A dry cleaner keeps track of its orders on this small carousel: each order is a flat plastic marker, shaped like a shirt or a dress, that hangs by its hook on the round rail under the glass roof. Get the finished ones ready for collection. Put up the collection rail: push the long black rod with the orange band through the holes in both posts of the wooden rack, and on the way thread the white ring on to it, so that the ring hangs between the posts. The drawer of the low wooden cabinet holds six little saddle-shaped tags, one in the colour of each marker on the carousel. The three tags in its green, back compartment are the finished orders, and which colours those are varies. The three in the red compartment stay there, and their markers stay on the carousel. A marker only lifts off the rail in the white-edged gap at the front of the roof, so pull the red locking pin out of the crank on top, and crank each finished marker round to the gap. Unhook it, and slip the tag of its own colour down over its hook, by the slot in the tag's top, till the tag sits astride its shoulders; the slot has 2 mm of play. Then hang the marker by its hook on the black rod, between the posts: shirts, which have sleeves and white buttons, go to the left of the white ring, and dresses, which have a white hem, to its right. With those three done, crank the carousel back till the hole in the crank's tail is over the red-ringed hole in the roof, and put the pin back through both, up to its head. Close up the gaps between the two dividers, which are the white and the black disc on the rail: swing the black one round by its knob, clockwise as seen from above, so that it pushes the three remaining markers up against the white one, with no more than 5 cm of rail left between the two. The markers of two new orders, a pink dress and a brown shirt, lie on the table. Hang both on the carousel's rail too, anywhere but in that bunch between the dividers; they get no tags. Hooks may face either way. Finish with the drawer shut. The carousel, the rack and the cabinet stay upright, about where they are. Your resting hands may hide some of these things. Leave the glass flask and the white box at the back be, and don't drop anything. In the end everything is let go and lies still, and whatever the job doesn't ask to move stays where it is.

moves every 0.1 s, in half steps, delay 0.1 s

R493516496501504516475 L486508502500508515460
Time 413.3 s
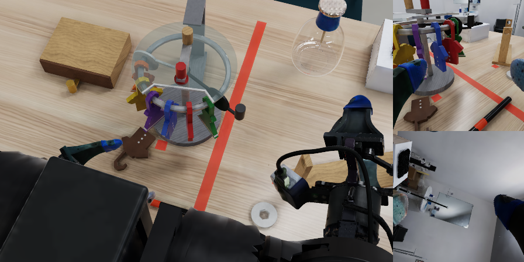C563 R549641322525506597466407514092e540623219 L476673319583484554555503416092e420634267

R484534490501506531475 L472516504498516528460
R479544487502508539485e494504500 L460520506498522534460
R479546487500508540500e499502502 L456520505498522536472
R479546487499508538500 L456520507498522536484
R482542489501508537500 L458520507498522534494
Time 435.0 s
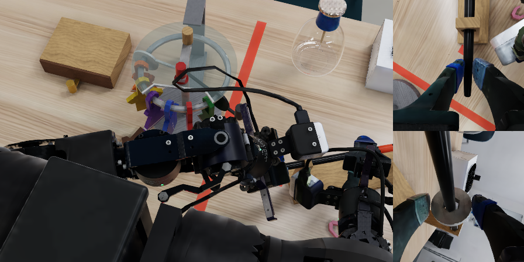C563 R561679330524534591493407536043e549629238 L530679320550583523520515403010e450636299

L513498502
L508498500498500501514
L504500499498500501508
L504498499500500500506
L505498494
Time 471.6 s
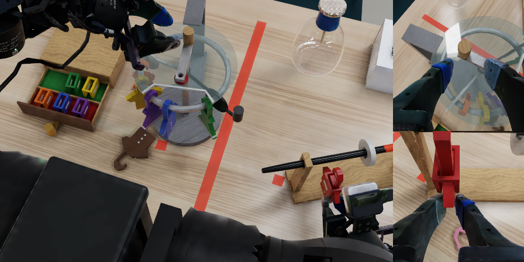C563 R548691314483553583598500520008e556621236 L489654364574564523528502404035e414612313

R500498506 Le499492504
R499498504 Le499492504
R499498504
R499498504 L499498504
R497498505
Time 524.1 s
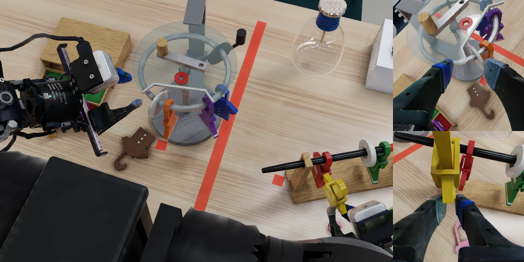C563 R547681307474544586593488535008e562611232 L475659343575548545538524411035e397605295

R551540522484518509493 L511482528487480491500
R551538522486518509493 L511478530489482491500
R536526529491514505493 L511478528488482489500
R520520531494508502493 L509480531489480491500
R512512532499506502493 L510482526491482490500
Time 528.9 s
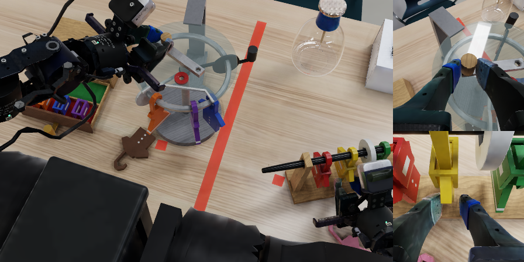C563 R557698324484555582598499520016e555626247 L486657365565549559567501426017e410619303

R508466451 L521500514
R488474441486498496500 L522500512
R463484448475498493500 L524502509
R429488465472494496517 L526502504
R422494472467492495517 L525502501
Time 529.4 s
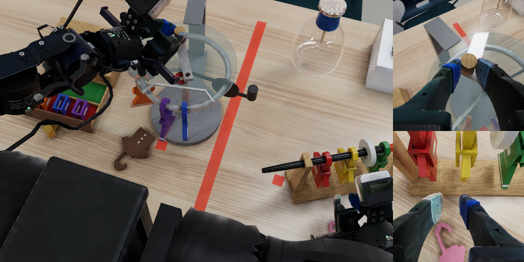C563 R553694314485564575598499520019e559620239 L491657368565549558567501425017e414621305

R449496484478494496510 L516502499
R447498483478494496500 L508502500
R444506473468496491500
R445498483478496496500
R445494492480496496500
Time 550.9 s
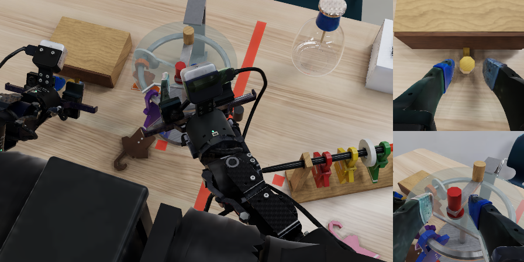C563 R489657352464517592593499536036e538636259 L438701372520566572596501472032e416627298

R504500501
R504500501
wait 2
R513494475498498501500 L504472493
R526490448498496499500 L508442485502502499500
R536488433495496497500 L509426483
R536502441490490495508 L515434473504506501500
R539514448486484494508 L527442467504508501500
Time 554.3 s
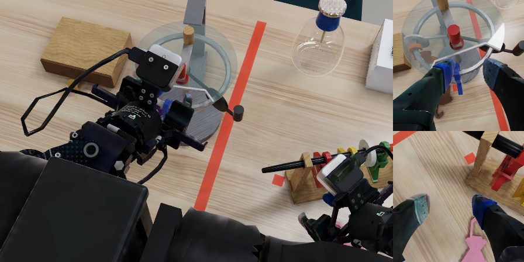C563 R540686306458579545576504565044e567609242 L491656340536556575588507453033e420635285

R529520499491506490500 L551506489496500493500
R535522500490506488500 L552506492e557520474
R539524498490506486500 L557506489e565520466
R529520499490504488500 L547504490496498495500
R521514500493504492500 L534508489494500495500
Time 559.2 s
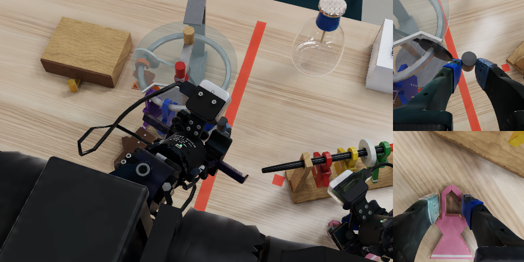C563 R553705304474590535581500559022e563618249 L505669333547558567582501442016e434640272

L454498485502512501490
L452500487502514501490
L451500492502514499490
L450500494500514500490
L449498499501512502490
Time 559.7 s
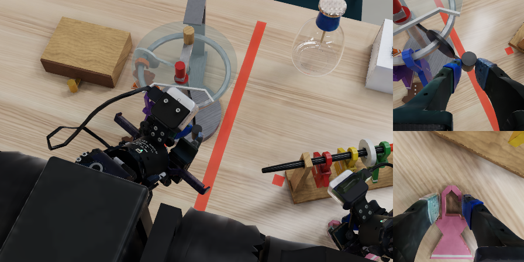C563 R553705304474590535581500559022e563618249 L496669330555557561574500433016e421635271

L451500503501512502490
L451500504501512502490
L449500509501510502490
L450500513502510501490
L450502515501512502490
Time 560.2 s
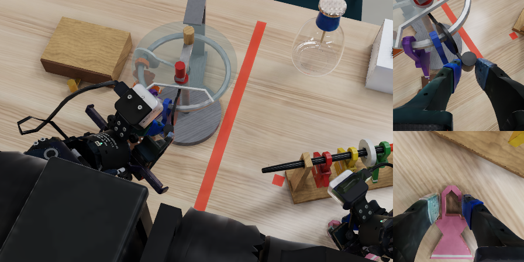C563 R553705304474590535581500559022e563618249 L485669331561558554566500425016e410628272

L451500519501512502490
L453500525501512502490
L456502526501510502490
L459500531502510501490
L460500533502510501490
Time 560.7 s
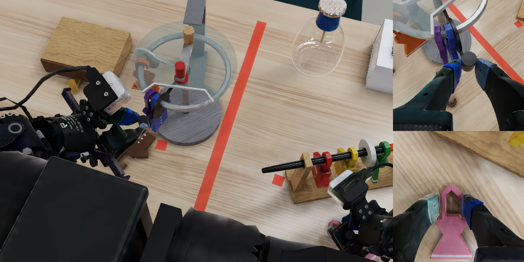C563 R553705304474590535581500559022e563618249 L476669334568557546556500417016e403621276

L462500539501510502490
L463500543501510502490
L464498547502508501490
L467498550502508501490
L474500544502506501490
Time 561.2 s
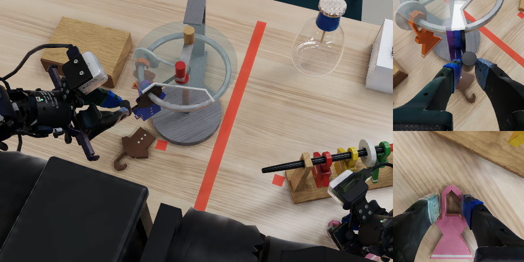C563 R553705304474590535581500559022e563618249 L469669341573557537545500411016e401618282

L481498539502504501490
L490498528502506501490
L491498526502506501490
L495498518e497486524
L497498518500502500490e496484526
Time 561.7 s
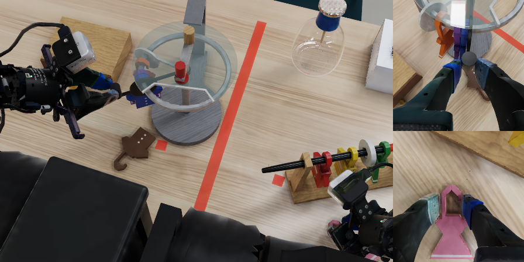C563 R553705304474590535581500559022e563618249 L465669349574558534541500409016e402618287

L496500514501506502490
L496500516501506502490
L496500516
L499498517502504499490e501490523
L498498515502506499490e501486525
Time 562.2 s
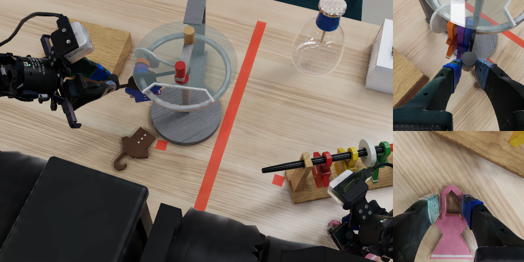C563 R553705304474590535581500559022e563618249 L464669352575558532539501408016e402617292

L497500509
L500500506
hold
hold
hold
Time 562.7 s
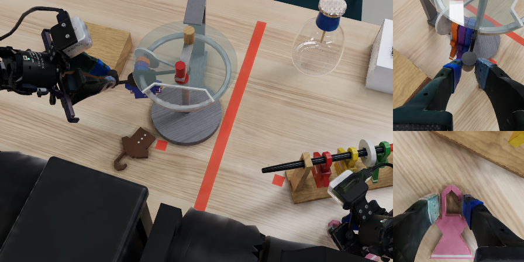C563 R553705304474590535581500559022e563617249 L464669354576558531537501407016e402615295

hold
R489472504505500503490 L499500498500500500514
R476444505508498506490 L499500498500500500512
R471430507509498508490 L499500498498500501509
R459442508512496511490
R443452511515496516490 Le495482512
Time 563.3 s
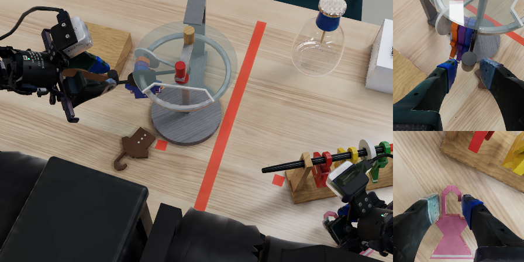C563 R549695306470587540580500560022e566612246 L464669354576558531537501407026e402615295

R435458512518496518490 Le494480514
R457470509512496511490 L494498502
R441460512517494516490 L484468490501492498500
R418444519525494522490 L477446465496484495500
R411442517524492524490 L475466447493482496500
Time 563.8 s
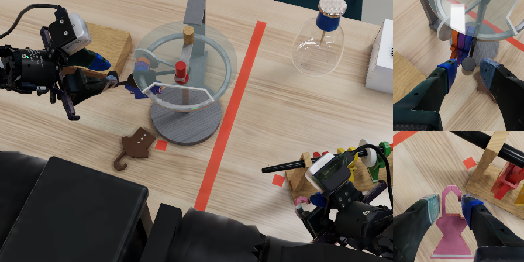C563 R534685309457575550577501564022e567610243 L464664353576555534540501408026e400611295

R427452514520494519490 L482500441489482497500
R438456515519496515490 L490516440486480496500
R455470510512496511490 L494516454489486497500
R451468511513496515490 L496516453490486495500
R444464515515496516490 L499514454493482490500
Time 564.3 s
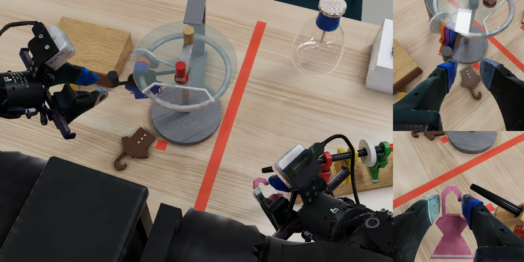C563 R519675312446560558574502568022e566611242 L462660345573552544554495416026e394600290

R430456517519494519490 L503516443490482488500
R452470513512496513490 L499518456490488495500
R454474512513496515490e483526499 L503516455491486492500
R445470517516494518490e477532501 L505512456496480487500
R437464519515492523490 L510516445493482483500
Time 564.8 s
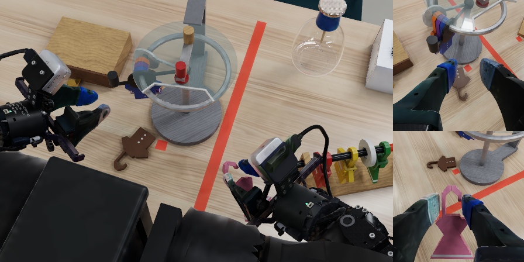C563 R506667316436545562570502571022e563616243 L463660337571546553564489424026e393599288

R437466521515492523490 L513520441492482481500
R439466525516490524490 L515518441494478481500
R445470525515490523490 L515518445495482483500
R446472527515490521490 L517516445494482481500
R441472526515490523490 L517516445496478480500
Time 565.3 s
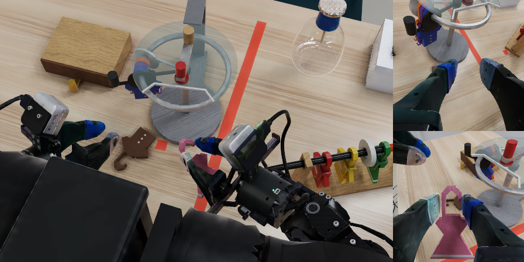C563 R491659320424523561564505577022e557624246 L467661327569534564572478434026e394606282

R449474524513490521490 L515518447493482485500
R458480521510492518490 L513518452494484487500
R462482520509494516490 L510514459496486489500
R463482516509494514490 L511514461495488489500
R472486513507494510490 L508512466495490491500
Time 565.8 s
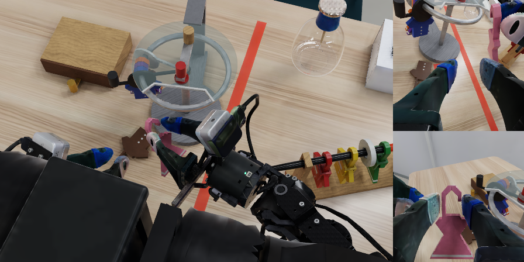C563 R479653325418505557557507582022e550630253 L471663318563525573577467445026e398613273

R478488511507494508490 L506510471496494493500
R482490510504496507490 L505510475497496497500
R489494505 L511510480499496496500
R497496503 L514512483498494494500
L516512485496494493500
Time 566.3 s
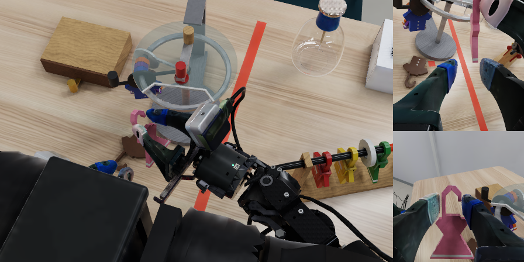C563 R475651327416499554554508584022e547632256 L472664315560522577578463450026e400617269

L517510486498494494500
L515508487498496494500
L510506491
L506504492
L503502491
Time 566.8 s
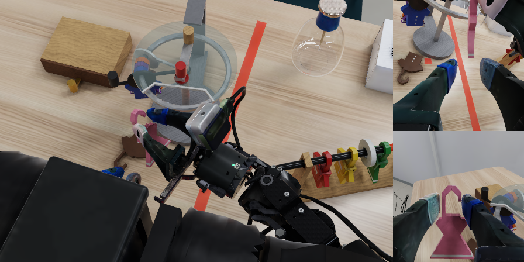C563 R475651327416498554554507584022e547632256 L474665314557520580579459454026e403620266

L503502491
L503504491
L503502495
hold
hold
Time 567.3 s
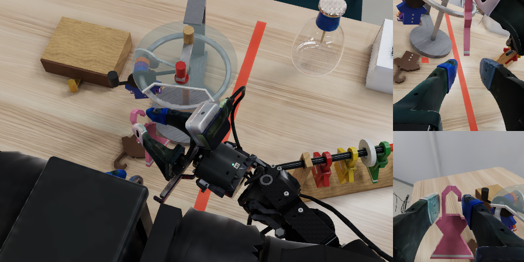C563 R475651327416498554554507584022e547632256 L475665313558520579578459453026e403620267

hold
L508504512
L516506524500504500500
L520506530
L518502526
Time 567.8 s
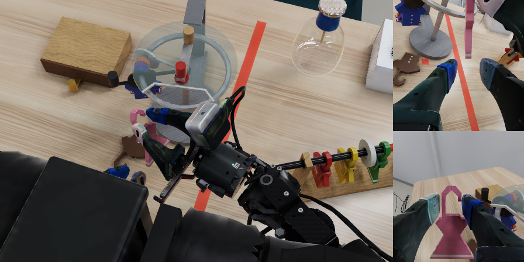C563 R475651327416498554554507584022e547632256 L476666315559520578578459452026e404621268

L515502521
L509500514
L508502512
L510502512
L510502514
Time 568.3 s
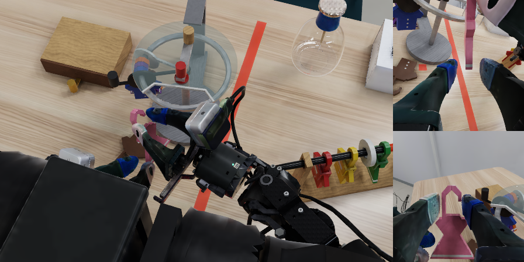C563 R475651327416498554554507584022e547632256 L479667319559520578578460452026e406624269

L509502514
L509504514
L507502510500500500474
L504500505500500500473
L501500502500500500486
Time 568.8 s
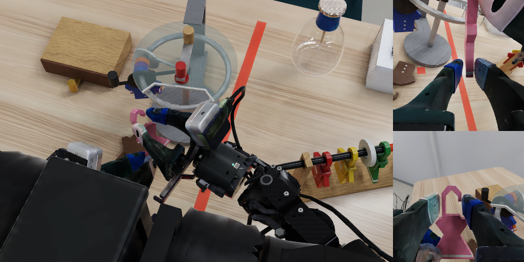C563 R475651327416498554554507584022e547632256 L481667321559520578578459452011e407625270

L501498502499500498493
L501498502500500500493
L501500502500500500493
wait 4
R499500498500500500517
R500500500500500500517
R500502500500500500515
hold
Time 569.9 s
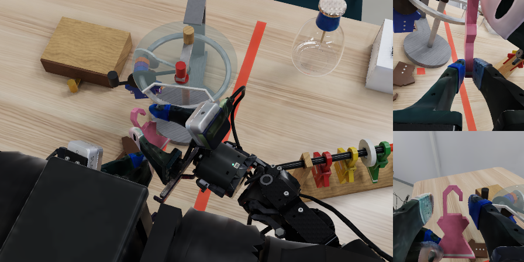C563 R475651327416498554554507584037e547632256 L481667321559520578577459452008e407625270

hold
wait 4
R524494484
R549488470500504500500
R567486461
R544492474
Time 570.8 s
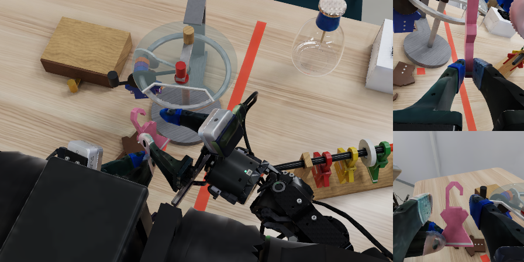C563 R481650324416498555554507584038e551630253 L481667321559520578577459452008e407626270

R546504480494514495500 L491514513509502510493
R556516477489526493500 L484528524519502519493
R552520478489522493500 L486524523515502516493
R550520478489524493500 L489522526517502516493
R560520477487530491500 L487528531523504520493
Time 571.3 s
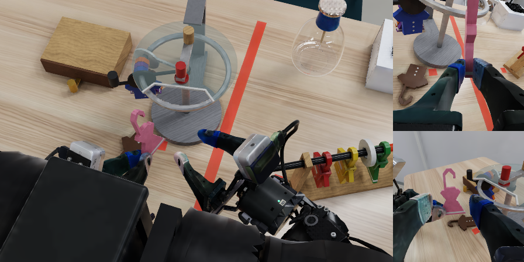C563 R493652319425504566566509574038e557623243 L479672324559520579580471448008e408627272

R547520477489522493500 L489522524517504516493
R546518480492522494500 L489522526517502516493
R558520478489528493500 L488528529521504521493
R546520480489520493500 L489524524515502516493
R546516480489522493500 L501512529512502511493
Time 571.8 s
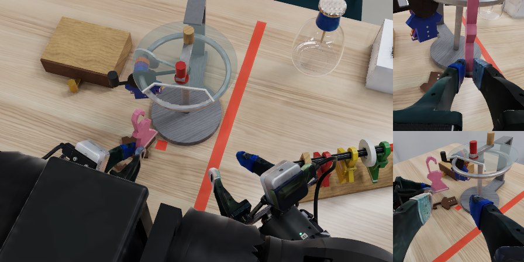C563 R505657314442515580582510557038e560617236 L475679331558517580582493443008e412630275

R561518479489530493500 L511510534511502509493
R545518478491520492500 L509508529508502506493
R544518478491520492500 L507502515
R558520478489528493500 L503500503
R548518479490522495500
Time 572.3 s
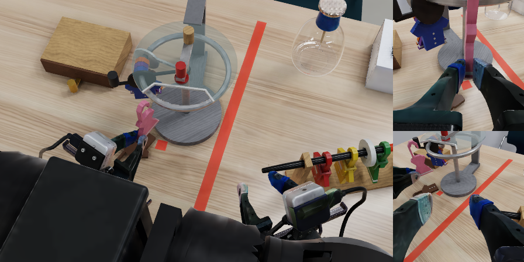C563 R517661309461524589592509538038e562612231 L475681336557514581581501442008e414632278

R546518480489522493500
R560520477489528491500
R546516480491520492500e497488482
R542516481492518494500e495490483
R549518481492522494500
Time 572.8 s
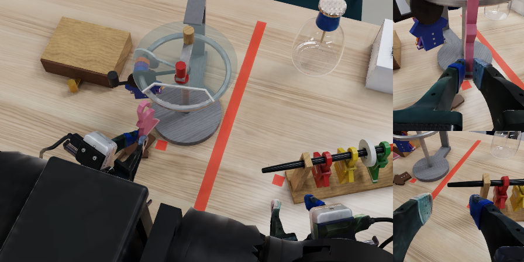C563 R529666304481532593598506518038e562608228 L476681336558514580581501442008e414632278

R546520480490522495500
R528510487494514495500
R522508491496510495500
R524508490494512495500
R527508492495512497500
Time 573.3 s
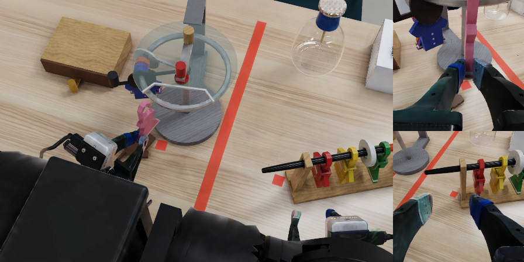C563 R537669301495538592600503504038e561607226 L476681336558514580581501442008e414632278

R520508492497510497500
R519506494497508497500
R517506493498508499500
R517504495497508497500
R519506492497508497500
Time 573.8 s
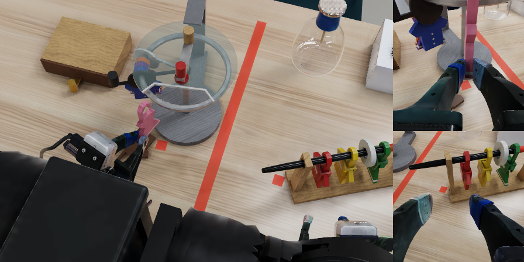C563 R541671299502540591600501497038e561607225 L476681336558514580581501441008e414632278

R513504494498506499500
R508504498
R504500501
hold
hold
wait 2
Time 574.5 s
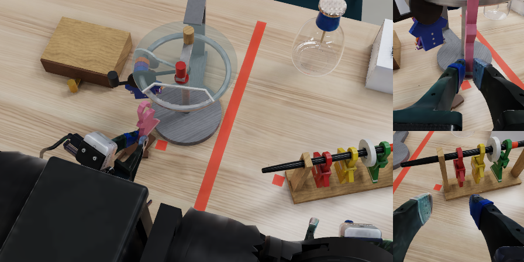C563 R543671299506541591600500494038e561607225 L476681336558514580581501441008e415632278

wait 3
L507508504500498500493
L513516509500496500493
L520512517
L522504523
L516498518
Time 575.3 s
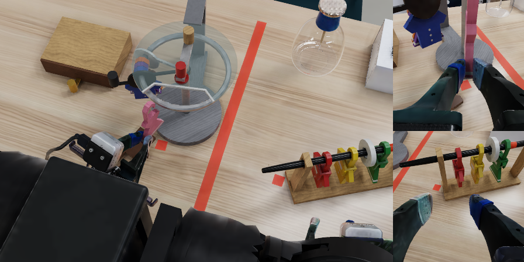C563 R543671299506541591600500493038e561607225 L478683338556515581582501443008e418634278

L513500515
L510504514
L511504515
L509502510
L506506505
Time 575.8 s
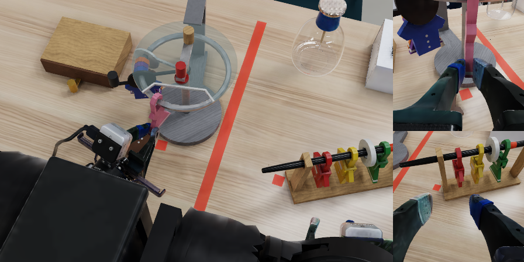C563 R543671299506541591600500493038e561607225 L480684342556514581582501443008e420635280

L502512499
L502514499
L504510501
L504508499
L501504498
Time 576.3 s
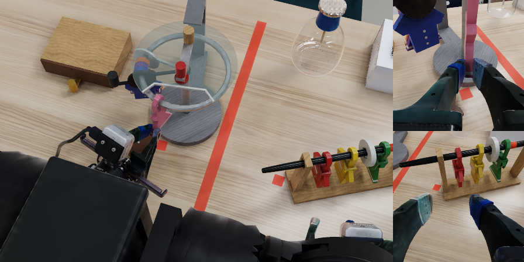C563 R543671299506541591600500493038e561607225 L480686342556514581582501443008e423636281

hold
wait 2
L501502498500500500514
L499502498500500500513
L500500500500500500510
L500500500
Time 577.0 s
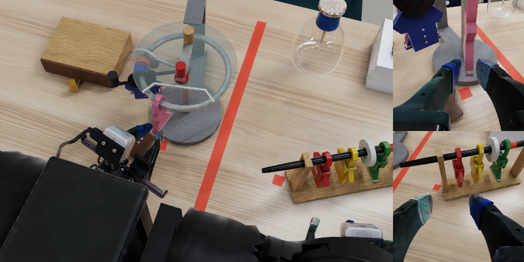C563 R543671299506541591600500493038e561607225 L481686342556514581582501443019e422636281

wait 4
L483496478499500502500
L465494454497500503500
L459502456483500512524
L460514471469500522524
L469510488468500525515
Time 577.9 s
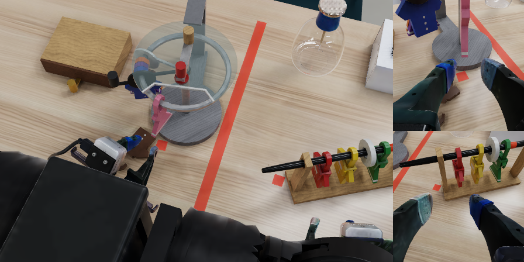C563 R543671299506541591600500493038e561607225 L477687335556524579582500442034e417633278

L472508496470500524500
L477510499467502523500
L479510498467502523500
L478508503470500524500
L481504506472500523500
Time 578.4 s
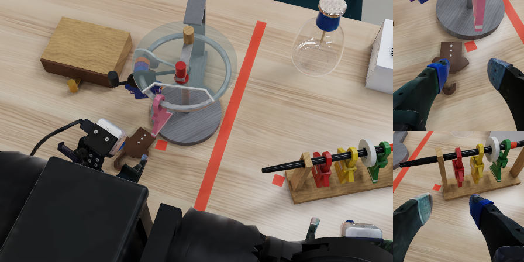C563 R543671299506541591600500493038e561607225 L471691333549554569582500442043e408627281

L481504506471502521500
L481504508469502522500
L482504510470500524500
L485502511471500521500
L491502511483500514500
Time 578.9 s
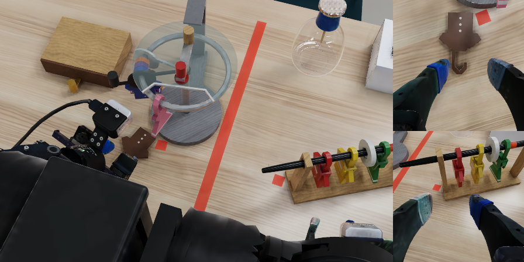C563 R543671299506541591600500493038e561607225 L465695332532583546581501442043e407624288

L495504512494500506500
L499512502495502504500
L496516501493500504500
L498516501493500504500
L501512502495500504500e510510497
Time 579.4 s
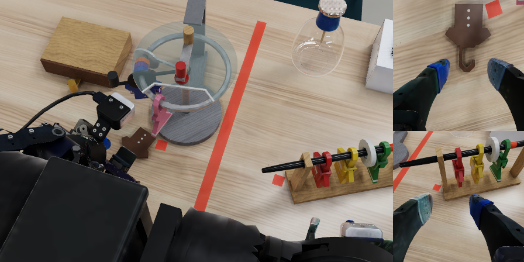C563 R543671299506541591600500493038e561607225 L464697334527588540581502442043e408624291

L500506500e506508494
hold
L499502496
hold
hold
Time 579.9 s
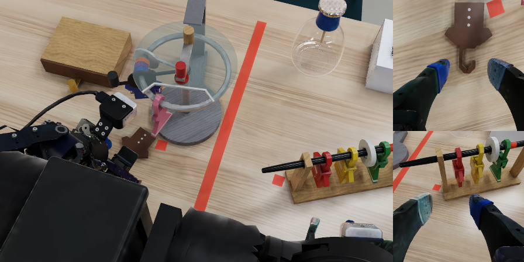C563 R543671299506541591600500493038e561607225 L464698334526589538581501442043e409625291

hold
L499510496
L496518495500502500500
L496522493
L497512497
L501512496
L501514498
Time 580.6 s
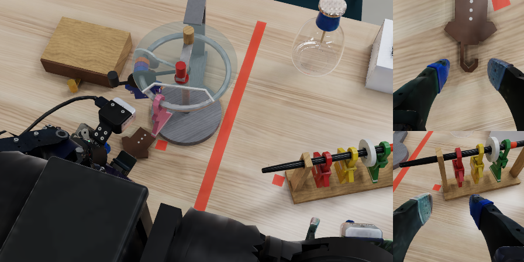C563 R543671299506541591600500493038e561607225 L463701333526589538581502441043e410626291

L501516498
L501516498
L502514499
L502506499500502500460
L502502499500502500460
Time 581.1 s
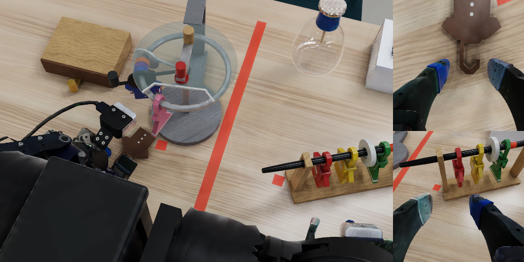C563 R543671299506541591600500493038e561607225 L463705333526589537581501441036e411627290

L502500499500500500470
L500500500500500500479
L500500500500500500479
L500500500500500500479
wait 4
R481494506488488502488 L500470500505508503490
R462488514478478503488 L500442500508518506490
